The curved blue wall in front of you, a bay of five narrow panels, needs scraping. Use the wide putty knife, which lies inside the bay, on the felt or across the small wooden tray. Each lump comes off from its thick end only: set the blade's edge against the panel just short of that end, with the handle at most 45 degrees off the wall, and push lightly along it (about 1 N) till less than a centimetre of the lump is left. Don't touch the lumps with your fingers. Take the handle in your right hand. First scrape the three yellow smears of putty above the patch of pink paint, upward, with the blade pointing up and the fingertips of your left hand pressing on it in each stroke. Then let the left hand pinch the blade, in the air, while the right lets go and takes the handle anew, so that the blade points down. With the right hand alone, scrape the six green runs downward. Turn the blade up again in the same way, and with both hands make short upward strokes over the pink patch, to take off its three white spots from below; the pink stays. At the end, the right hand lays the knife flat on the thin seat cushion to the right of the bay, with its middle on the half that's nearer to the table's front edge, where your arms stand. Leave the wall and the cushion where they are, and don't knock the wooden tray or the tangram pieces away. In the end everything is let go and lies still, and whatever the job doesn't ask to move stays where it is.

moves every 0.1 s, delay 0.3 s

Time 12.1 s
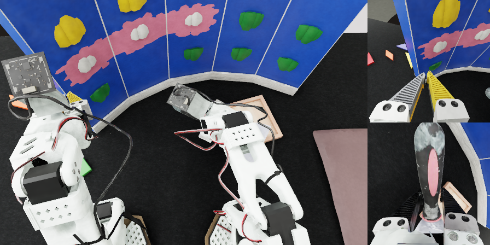C565 R517619308487589544543465583020 L464583298478553582597500525000

R497494502503499501490
R497495502503499501490
R498496502503500501490
R499497502
hold
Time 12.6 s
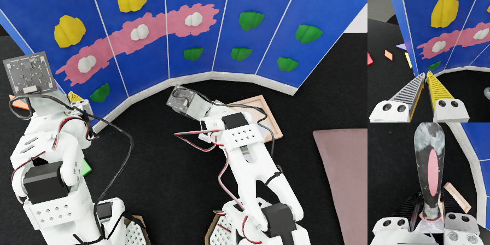C565 R517619308487588545542464583020 L465583298479553582597500525000

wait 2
R497498500503493498490 L501499500499501501500
R493496499505486495490 L502499501498502501500
R491496498506483493490 L502499502
R491498498506483493490 L502499502499502500500
R492498498506483493490 L502499502
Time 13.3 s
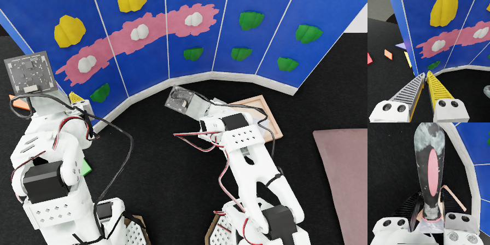C565 R515617309484586549533458584020 L465583298480554582597500524000

R492498497505483493490 L502499502499502500500
R491498497506483493490 L502499502
R491498498507483493490 L502499502499502500500
R491498498506483492490 L502499502
R491498498506483492490 L502499503499502500500
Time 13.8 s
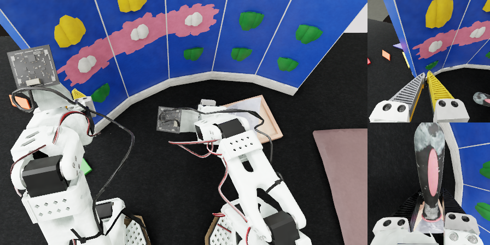C565 R511615308479582553501446584020 L466582299482555581598500521000

R491498498507484492490 L502500503
R491498498508484493490 L502500502499502500500
R491498498507484492490 L502499502
R491498498507484492490 L502500503499502500500
R491498498508484492490 L502500503
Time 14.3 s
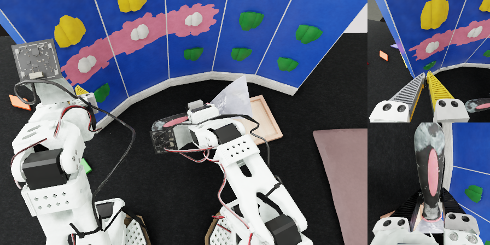C565 R507613307473578556469438572020 L467582300484556581598500519000

R490497498508484492490 L503499503499502500500
R490498498508484492490 L502499503
R490498498509484492490 L502500503499502500500
R490499498509485492490 L502500504
R490499498508485492490 L502499504499502500500
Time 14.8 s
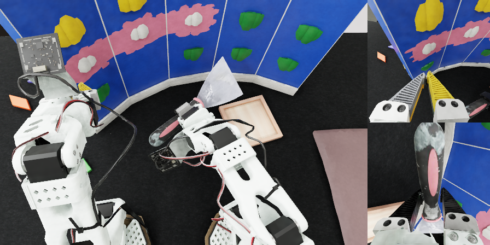C565 R502612307467574559442435549020 L468582301486557581599500516000

R490499498508485492490 L502499504
R490499498508485492490 L502499504500502501500
R489499498509485491490 L502499504
R489500499509485491490 L502499505501502500500
R489500499509485492490 L502499505500502501500
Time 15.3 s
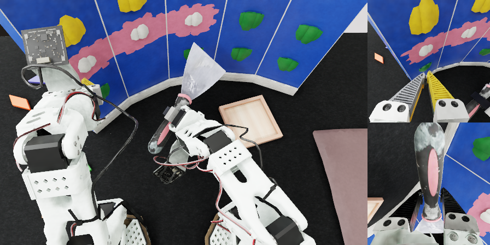C565 R497610306461569561423439520020 L469582303488559580599500514000

R489499499510486492490 L503500504
R488500498510486492490 L502499504500502500500
R488500498510486491490 L502499505
R488500498510486491490 L502500505500502501500
R488500499510486491490 L502500505
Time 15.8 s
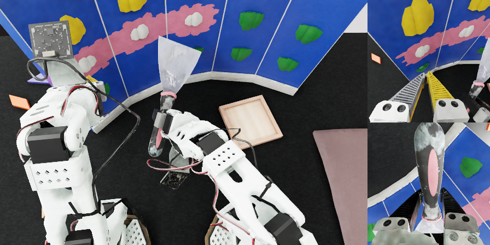C565 R491609305454564562414450488020 L470583305490560579599500512000

R488499498510486492490 L502499505500502501500
R487499498511487492490 L503499506
R487500498511486492490 L503499506500502500500
R487501498511487492490 L502500505
R488501499510488492490 L502500505500502501500
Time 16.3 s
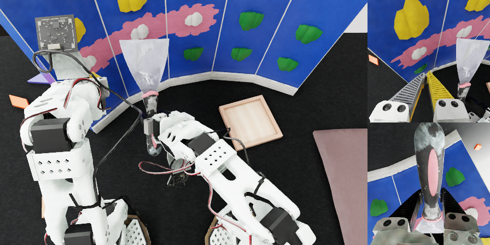C565 R485608304447559561415468457020 L471583307493562578600501509000

R489500499509490494490 L502500505
R491500499507492495490 L502499505
R492502499506492495490 L501499504
R492501499507493496490 L501499504501501500500
R492501499506493496490 L501499504
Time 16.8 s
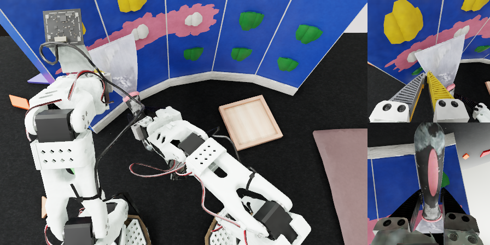C565 R480607303441555560424487437020 L472584309494563577600501507000

R493501499506494496490 L502500504
R496502500503496497490 L501499502
R498502500
R499502500
R500502500
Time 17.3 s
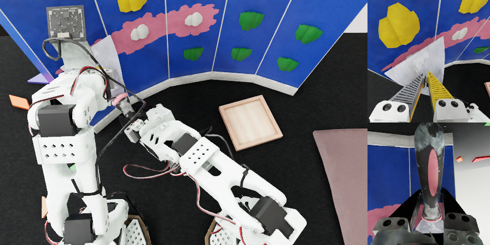C565 R476607303438552559430498429020 L473584310495563578600501506000

R500503500
R500503500
hold
hold
hold
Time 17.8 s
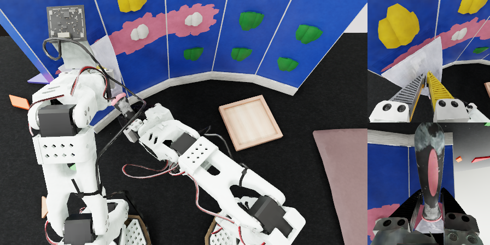C565 R476607303438552559430498428020 L473584310495562578600501506000

R498500504 L493502506499497501500
R496500508500501500490 L486504510500494501500
R495500509 L483504511500493501500
R495500510 L483504510500493501500
R497498506 L487509510497495500500
R500497502 L490511507496496499500
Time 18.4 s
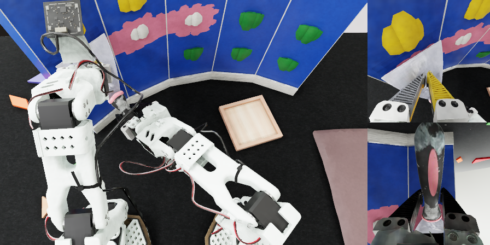C565 R474607305438553559431499428020 L470584313491562578599501511000

R502488500 L493504504496497499500
R503480500 L494498501496497499500
R502472500 L495490500501498500500
R501467502503501503490 L495483501507498501500
R500463502504501504490 L496480500510498501500
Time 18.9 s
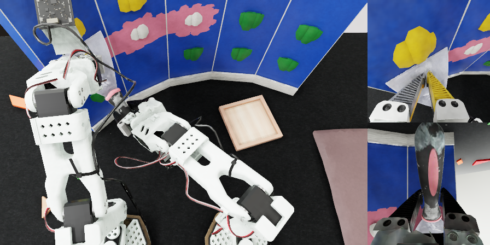C565 R474607305441558556430499428020 L467584317489561578599501514000

R500463502505501505490 L497480500510499502500
R500461503506501506490 L497479500510499502500
R500460502506501506490 L497479499510499502500
R500470503506501506490 L503476493512501502500
R499480504505501505490 L510473487515504503500
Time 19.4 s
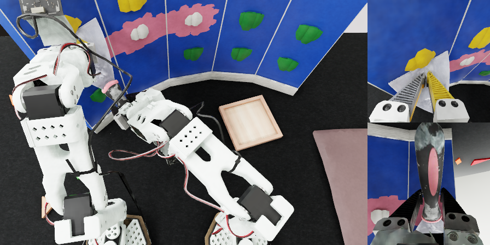C565 R474597305443561555430499428020 L467573317487547587599501515000

R499487503504500504490 L508481489511503502500
R507498499502502502490 L516492486504507501500
R515507497500503500490 L526496481500512500500
R515503496501503501490 L524495481501512500500
R517505503501506502490 L520503493497510500500
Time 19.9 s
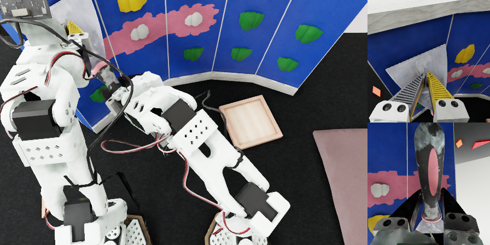C565 R474588305439553558431499428020 L470565313490532594599501510000

R519511508501508501490 L521509501493511501500
R520514513500509501490 L521515508491510501500
R518514513500509501490 L518518513491508501500
R518515514500509501490 L515520514491506501500
R518515515500510501490 L514521516490505501500
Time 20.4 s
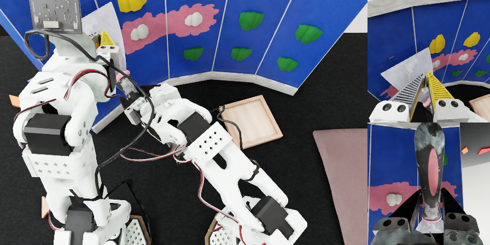C565 R482594306444555563425499434020 L482566311508538592600501490000

R516513514500509501490 L512520516492504501500
R514511512500508501490 L510517515494503501500
R511510510500507501490 L507512511497502501500
R508508507499505501490 L504509506
R507507506499504500490 L503507505498501500500
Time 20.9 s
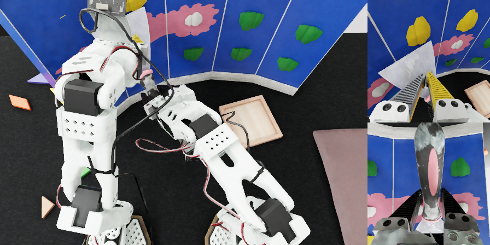C565 R488601312452554569417499444020 L488576318515551585598501482000

R506506507499504500490 L504506507
R506506507499504501490 L504505507498501501500
R506505506500504501490 L503504505
R506505505500503501490 L502504505
R506505505499504501490 L503505505498500500500
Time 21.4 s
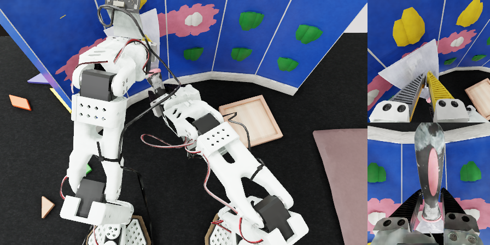C565 R491604315455554571415499448020 L490580323516553583598501480000

R506505506499504501490 L503506505
R505504505500503501490 L502503503
R504502503
R503502501
R502501501
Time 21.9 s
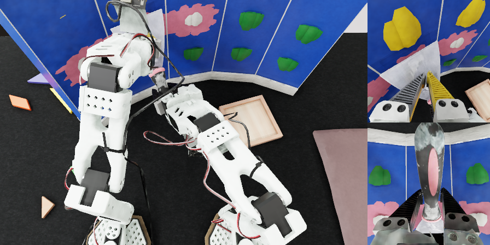C565 R492606317457554573413499450020 L491581325516555582598501479000

R503500502
R503500502
R502500501
hold
hold
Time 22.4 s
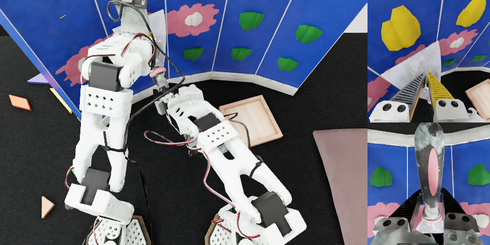C565 R493606317458554573413499451020 L491582325516555582598501479000

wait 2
R497499503 L495501506501498501500
R494498506 L489503513502496501500
R494498508 L487504515502495500500
R495499508 L486504515502494500500
R497499505 L490509513501496500500
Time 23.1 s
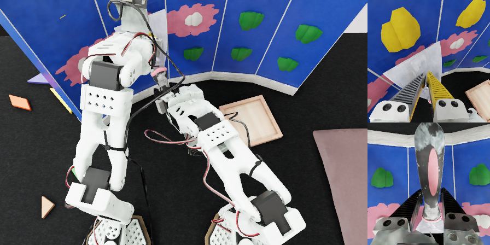C565 R492606318458554573413498452020 L491582327516554582598501480000

R499498501 L492515511498496500500
R500489499 L495506505500498500500
R500479498 L494497503503498500500
R499471499 L494489502507498499500
R499466499503499502490 L494482502511498498500
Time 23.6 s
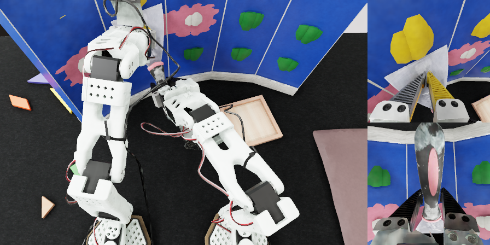C565 R491606320459556572412498452020 L489583332513550586599501484000

R498462500505499503490 L494479501512498498500
R497461501506499503490 L494478500512498499500
R497459501507499504490 L494477500513498499500
R498459501508499504490 L495476500513498498500
R497469501507499504490 L498474492513500498500
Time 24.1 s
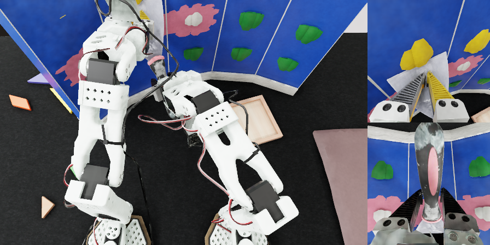C565 R492598319461563567412498452020 L488575332513534593599501485000

R497478502507499504490 L502471485513501499500
R498487500504499502490 L502480487508502499500
R506503496500501500490 L511492483501505500500
R513509492500503500490 L523498475497510501500
R516509491501504500490 L524500475496511502500
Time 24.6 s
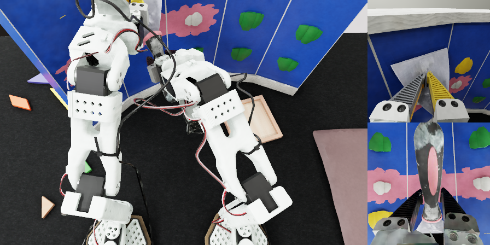C565 R491585320458555573412498452020 L488563329514514598599501485000

R519512498501506501490 L523511490494510502500
R521518503501508501490 L525519501493509502500
R515514503500506500490 L517515503495506502500
R514513504500506500490 L515517507496504502500
R517516507501507500490 L519524511494505502500
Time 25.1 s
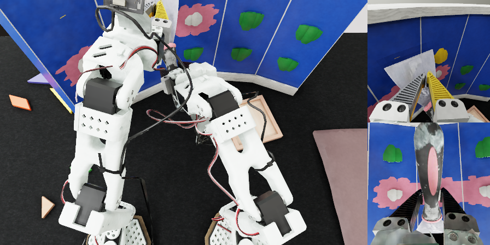C565 R499593319465555576409497459020 L500565322531522593595502468000

R514514505500506500490 L514520508494504502500
R513513505500505500490 L511517509496503502500
R514514507501506500490 L513516511498503501500
R514514506500506500490 L513518511497503501500
R510512505499504500490 L509514509497502501500
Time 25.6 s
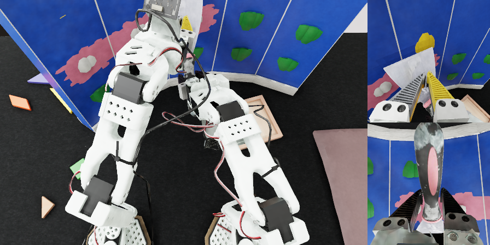C565 R506600321472555579405497468020 L507573326536528589592502462000

R507511505499503500490 L507512508497501501500
R506509505499503500490 L507510507498501501500
R505508504 L505507506499501501500
R504507503499502499490 L504506505
R504506502 L504505505499500500500
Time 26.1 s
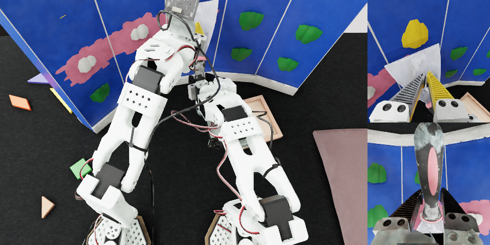C565 R511606324478555581403497476020 L512581330538535586591502459000

R503505502 L504505504
R503506502499501500490 L503506504499500501500
R503505502499501500490 L503505504499501501500
R502504501 L502504502
hold
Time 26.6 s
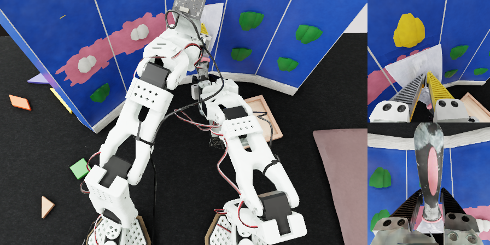C565 R512608325480555581402497479020 L514584333539536585591502458000

hold
hold
hold
hold
hold
hold
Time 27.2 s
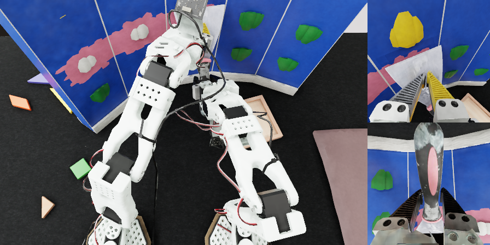C565 R513609326481556581402497479020 L514584333539537585591502458000

hold
R500500503 L496501508502498500500
R499500507499500500490 L492503515503496499500
R499499509 L492506518504496499500
R499498509 L491506518504496499500
R499498505 L493510515502496498500
R499496502 L495516513500496498500
